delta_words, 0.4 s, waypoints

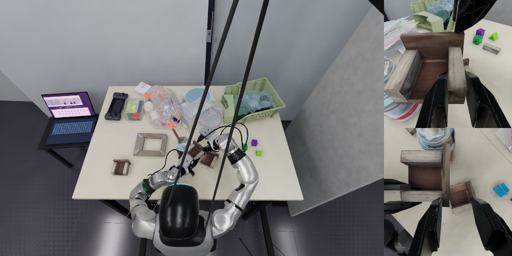R 61 847 450, -39 86 32, 67 3 74, 35. L 10 885 407, 66 31 69, 72 1 -69, 16. Camera 1034, -1 84 55, 100 1 0

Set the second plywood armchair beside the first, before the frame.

R right 57 down 39 away 15 tipnear 1 ccw 8 tipright 4 close 4 L left 39 down 28 near 55 cw 6 close 5
